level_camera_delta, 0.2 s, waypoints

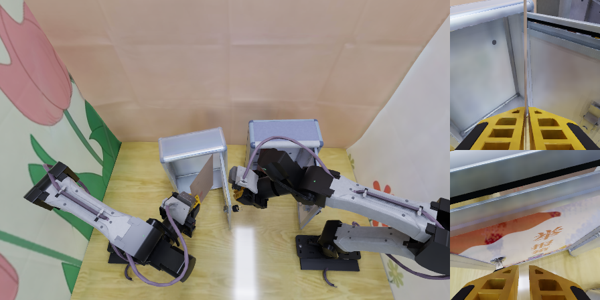R 22 683 271, -75 65 9, 13 1 99, 7. L -100 657 249, 48 22 85, 86 6 -50, 1. Camera 873, -2 85 53, 100 2 0

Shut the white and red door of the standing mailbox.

R500500500500500500499 L500471500501500499499
